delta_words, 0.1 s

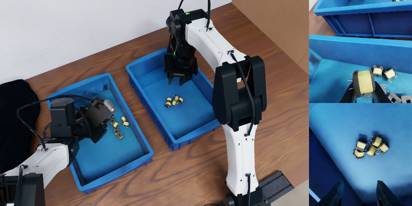R 65 702 525, -15 99 -3, 99 15 0, 30. L -152 731 414, 49 53 69, 68 26 -69, 15. Camera 834, 0 85 53, 100 0 0

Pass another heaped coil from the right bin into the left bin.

R right 6 down 18 away 7 cw 8 tipright 6 open 1 L left 9 down 49 near 8 tipnear 4 ccw 2 tipleft 5 close 6
